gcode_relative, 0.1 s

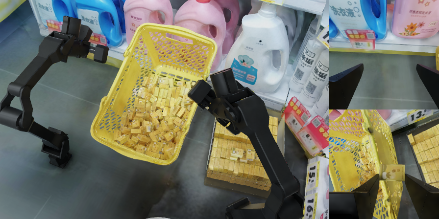R 203 -153 336, 55 42 -72, -5 -85 -53, 37. L 352 357 277, 76 1 -65, 2 -100 0, 86. Camera -406 -253 1064, 58 24 -78, 38 -92 0

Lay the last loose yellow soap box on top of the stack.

T1 G91 G1 X2.1 Y-23.8 Z-18.9 A-4.6 B-0.4 C1.1 S31.9
